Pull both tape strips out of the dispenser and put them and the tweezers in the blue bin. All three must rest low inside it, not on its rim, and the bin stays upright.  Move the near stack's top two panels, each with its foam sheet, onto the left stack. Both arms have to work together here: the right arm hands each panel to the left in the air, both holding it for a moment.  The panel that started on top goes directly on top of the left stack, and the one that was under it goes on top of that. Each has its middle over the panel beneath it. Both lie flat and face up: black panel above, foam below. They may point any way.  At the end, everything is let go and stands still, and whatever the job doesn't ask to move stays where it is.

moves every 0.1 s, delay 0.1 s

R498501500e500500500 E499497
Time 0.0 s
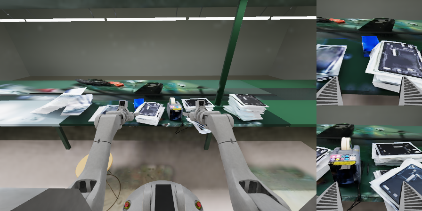C527 R563615441500545589600498501119e554593284 L447615441498545589600499502119e439593284 E500527

R492503499500498501500e502501499
R482507498499495503500e504502498
R474512496499493504500e506503497
R467515494498491505500e508504495
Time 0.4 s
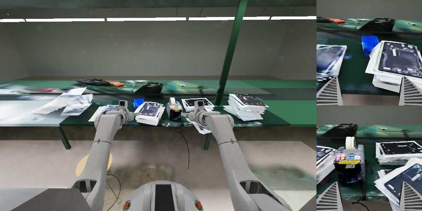C527 R557616441493545589600502507119e556594283 L447615441498545589600499502119e439593284 E500527

R461519490498489506500e511504494
R456521487497488507500e513505493
R452525481496487508500e514505491
R449526476496486510500e516506490
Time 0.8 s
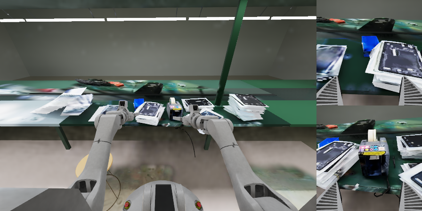C527 R541623436476546585597512521119e559595281 L447615441498545589600499502119e439593284 E500527

R448527470495486512500e517506489
R449527464494486512500e519505488
R451526458493486513500e521505487
R455525453492486515500e522504487
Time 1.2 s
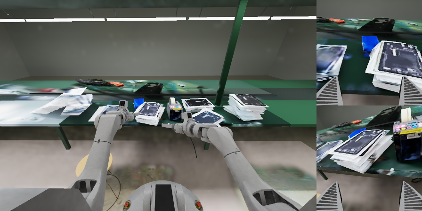C527 R515633421448545572585534540119e567597277 L447615441498545589600499502119e439593284 E500527

R460523450491487516500e523504486
R465520447490488517500e524503485
R473516446490490518500e525502484
R482512448489492519500e526501483
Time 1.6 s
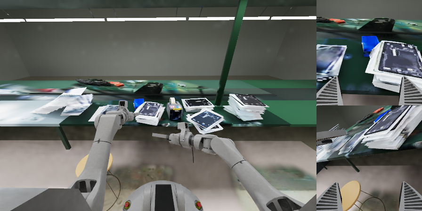C527 R500638403427538557567556548119e575598272 L447615441498545589600499502119e439593284 E500527

R490509450488494519500e526499483
R500506455488496519500e526498482
R509504461488499519500e527497482
R519503468488502519500e527495481
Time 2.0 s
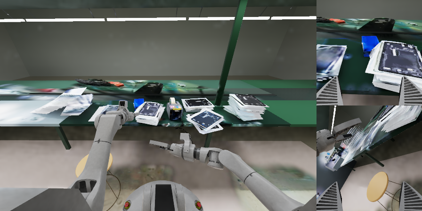C527 R495638384414522546543581541119e584598265 L447615441498545589600499502119e439593284 E500527

R529502475488504518500e527494481
R538503482488507517500e527492482
R547504489488509516500e527491482
R556506495489512515500e526490482
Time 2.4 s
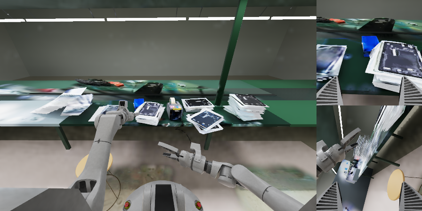C527 R508636374414504551517596522119e596595258 L447615441498545589600499502119e439593284 E500527

R563508500490514513500e525488483
R570511502491515511500e524487483
R577512504492516509500e523486485
R582514504493517507500e522486485
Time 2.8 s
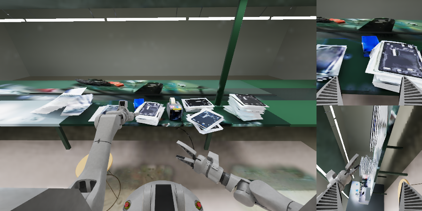C527 R531638376424496565503600509119e604591252 L447615441498545589600499502119e439593284 E500527

R585515503494518505500e521485486
R587514502495518503500e520484487
R588513500496518501500e518484489
R587511497497517500500e517485490
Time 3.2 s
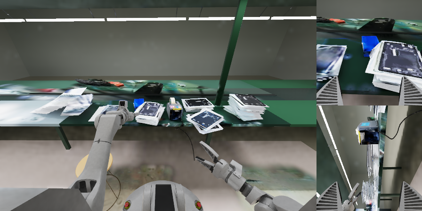C527 R569642378447496585495600501119e613585247 L447615441498545589600499502119e439593284 E500527

R584509494498516499500e515485491
R580506493498515498500e513486492
R574504492499514497500e512487492
R567503490499513497500e511488494
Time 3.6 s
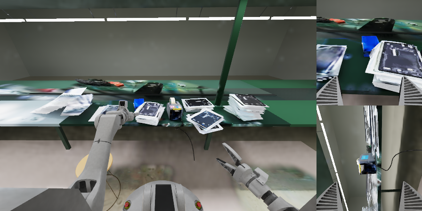C527 R601644376466498594496600500119e618579243 L447615441498545589600499502119e439593284 E500527

R559500491499511497500e509489495
R550499491500509497500e508490496
R540499492500507497500e506493497
R529497496500505497500e504495498
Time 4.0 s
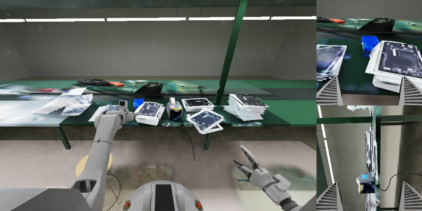C527 R621644373479500598499600500119e621576242 L447615441498545589600499502119e439593284 E500527

R518497498500503498500e503496498
R509499498e501498499
R504499499
R502499500
